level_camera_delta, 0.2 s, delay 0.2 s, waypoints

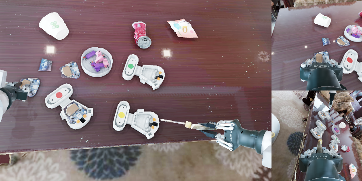R 359 758 257, -65 65 40, -16 -63 76, 20. L -220 849 400, 11 76 64, 99 0 -17, 25. Camera 866, 17 89 43, 98 -19 0

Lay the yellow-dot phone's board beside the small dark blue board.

R500500500500500500480 L501504499500500500516
